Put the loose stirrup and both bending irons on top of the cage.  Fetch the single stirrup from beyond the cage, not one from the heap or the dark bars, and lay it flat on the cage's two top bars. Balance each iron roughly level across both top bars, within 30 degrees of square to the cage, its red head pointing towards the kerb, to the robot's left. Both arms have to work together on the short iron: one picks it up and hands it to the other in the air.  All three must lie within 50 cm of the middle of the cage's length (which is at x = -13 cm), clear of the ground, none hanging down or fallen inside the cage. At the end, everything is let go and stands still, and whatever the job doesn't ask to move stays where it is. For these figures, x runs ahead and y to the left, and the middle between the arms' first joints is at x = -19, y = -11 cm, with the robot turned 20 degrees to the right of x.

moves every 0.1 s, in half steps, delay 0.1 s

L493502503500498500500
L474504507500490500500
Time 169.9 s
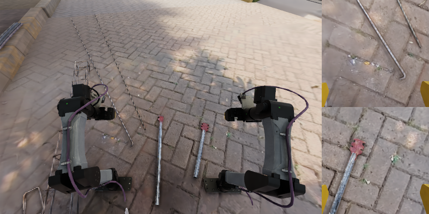C551 R601639345502587550600499498093 L421643348500588547600499501093

L446510515500478500500
L406516520502464500500
L370522523502452500500
L341528517504442501500
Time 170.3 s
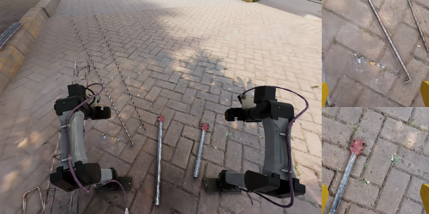C551 R601639345502587550600499498093 L410645350494589546599499516093

L318534501503434503500
L298538481505428503500
L283540455505424503500
L276544427505420505500
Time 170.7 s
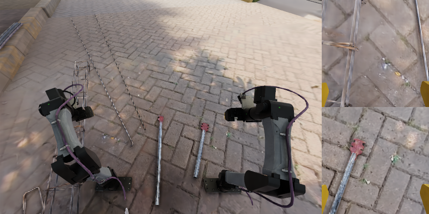C551 R601639345502587550600499498093 L379652346477589540586499551093

L278548399505418505500
L290550375505420507500
L307550352505422507500
L330550340505426507500
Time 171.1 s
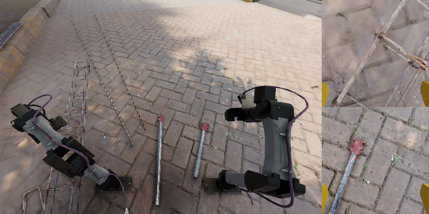C551 R601639345502587550600499498093 L348660329463588528559499580093

L357548338503432507500
L384544344503440507500
L409538362503450507500
L434530389501462506500
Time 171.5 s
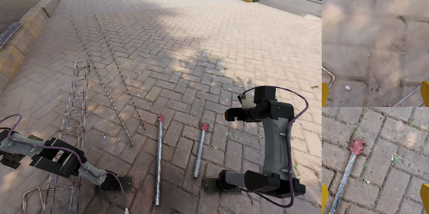C551 R601639345502587550600499498093 L325669299453588512523500597093

L456520429501474504500
L475512466501486504500
L486508487502492502500
L491506494
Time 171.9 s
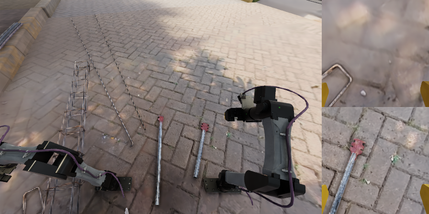C551 R601639345502587550600499498093 L321671291451587507515500599093

L493506492
L493508492
L495508493
L495508493
L497508493
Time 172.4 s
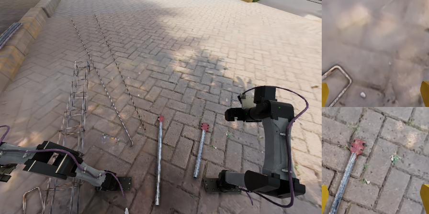C551 R601639345502587550600499498093 L320671291450586507513499599093

L497504495
hold
hold
hold
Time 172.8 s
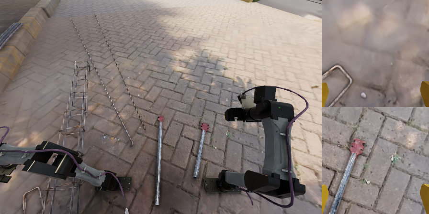C551 R601639345502587550600499498093 L320672290451587507512499599093

hold
L507502487498508500472
L513506476498514498472
L523512458497524495485
L533510454497534495500
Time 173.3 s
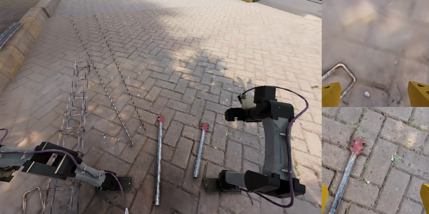C551 R601639345502587550600499498093 L321674285453588505512501599066

L542506450499546496500
L550502449500554498500
L543488472502546500500
L548486476502550500500
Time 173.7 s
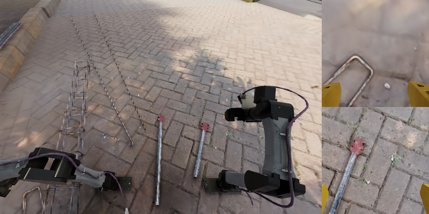C551 R601639345502587550600499498093 L325680272458590510525501597066

L552484477502554500500
L550484486502548498500
L555488471501548496500
L558494470501554496500
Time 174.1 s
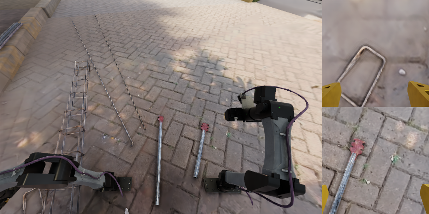C551 R601639345502587550600499498093 L329681264462591515541502591066

L551492482503548497500
L551496474505548495500
L551502474506552493500
L550508468506554491500
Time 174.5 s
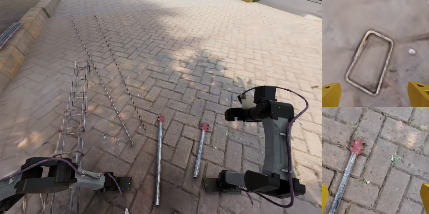C551 R601639345502587550600499498093 L335682255466592520556503583066

L546510467506550493500
L535502491507542495500
L524506513509534498500
L513510525510526500500
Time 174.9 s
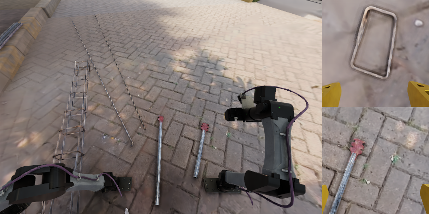C551 R601639345502587550600499498093 L339686247473594522568502573066

L509516526511520498500
L511522527513516499500
L509518526513514499500
L509516526513512499500
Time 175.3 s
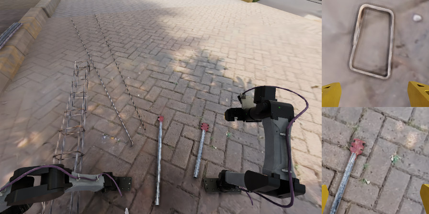C551 R601639345502587550600499498093 L340689248475594524572501570066

L505514526510510500500
L505516526510508500500
L504518528511508498500
L502516527510508500500
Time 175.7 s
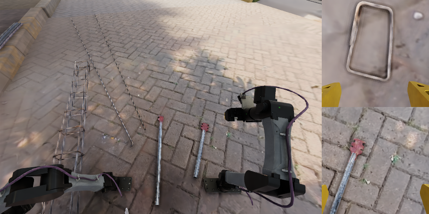C551 R601639345502587550600499498093 L339692248474594524572502569066

L504512528511508498500
L506508528511508498500
L507502526511508498500
L507502526511508498500
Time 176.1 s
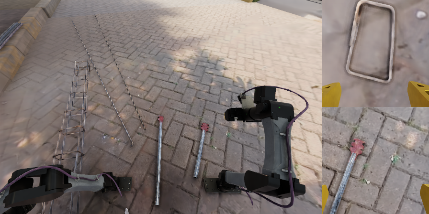C551 R601639345502587550600499498093 L339693247474594524572503569066

L509502526513508499500
L508502528513508499500
L509502524511508498500
L508500518509506498500
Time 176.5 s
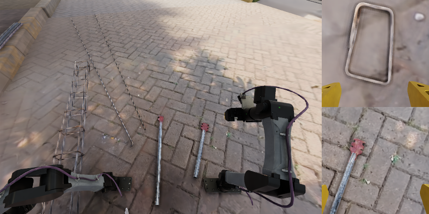C551 R601639345502587550600499498093 L339693249473593526573501568066

L509500514505504495500
L510500510503502495500
L507500508
L503498503
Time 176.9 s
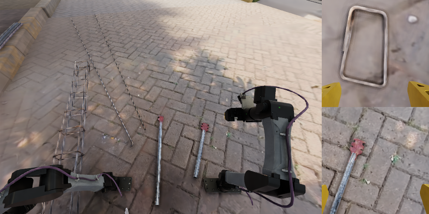C551 R601639345502587550600499498093 L340693250475592529574498567066

hold
hold
hold
L497498497
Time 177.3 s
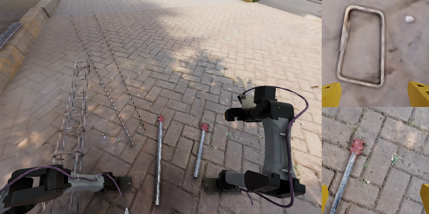C551 R601639345502587550600499498093 L340693251476593530574498567066

L497498497
L497498497
L497498497
L497498497
L497498497
L494512507500500502471
L490528518500502502471
L487550532500502502484
L486566538
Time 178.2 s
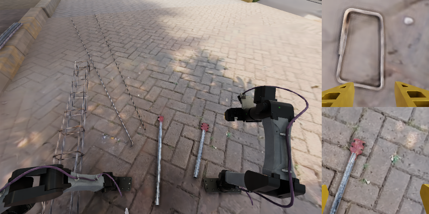C551 R601639345502587550600499498093 L340695253476592530575498566038

L488554526
L482548515497496503500
L482542508497496505500
L484544509497496503500
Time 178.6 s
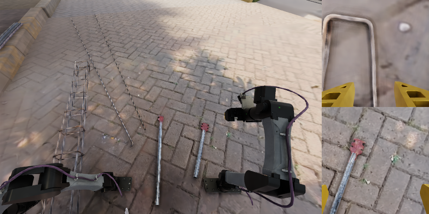C551 R601639345502587550600499498093 L339702258478592531577497564037

L490546506
L492538500497494503500
L493534496497494503500
L493530496497494503500
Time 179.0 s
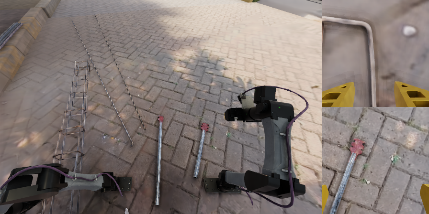C551 R601639345502587550600499498093 L338708260478592531577497563037

L493524496498494502500
L497526497
L497526497
L498528498
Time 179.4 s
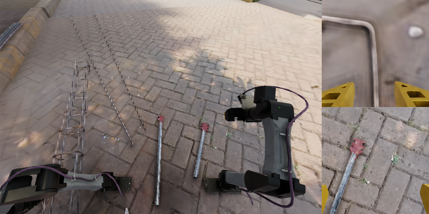C551 R601639345502587550600499498093 L337710261477592531577498564037

L500524498
L501518496
L501514496
L501512496
